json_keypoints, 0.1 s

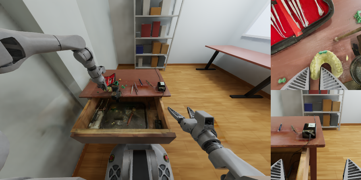R 346 -261 79, 93 -1 -36, -1 -100 0, 119. L 588 311 40, 17 -5 -98, -32 -95 -1, 20. Base. Camera 54 24 513, 74 0 -67, 0 -100 -1
{"right": {"points": [233.9, -260.1, 122.6, 346.5, -192.1, 79.0, 344.9, -330.7, 79.2]}, "left": {"points": [567.7, 317.4, 157.8, 581.8, 292.6, 39.6, 594.5, 330.1, 39.9]}, "base": [0.0, 0.0, 0.000]}

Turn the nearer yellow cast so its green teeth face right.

{"right": {"points": [234.0, -260.1, 122.6, 346.5, -192.1, 79.0, 345.0, -330.7, 79.2]}, "left": {"points": [563.9, 322.1, 148.9, 574.8, 301.3, 30.5, 586.8, 325.4, 30.4]}, "base": [-0.1, 0.1, 0.000]}
